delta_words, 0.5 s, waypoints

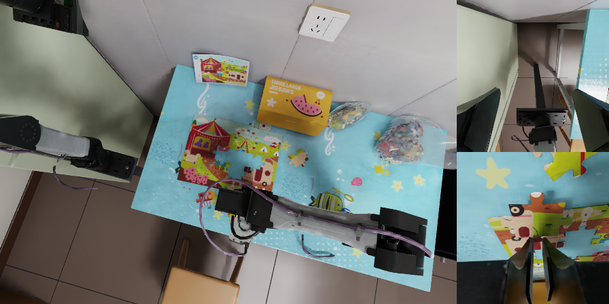R 75 787 13, -3 100 0, -95 -3 32, 10. L -385 529 405, 14 88 46, 97 -2 -25, 87. Camera 832, 0 98 18, 100 0 0

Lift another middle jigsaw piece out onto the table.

R right 38 up 4 near 56 tipnear 1 cw 9 tipright 1 close 5 L right 0
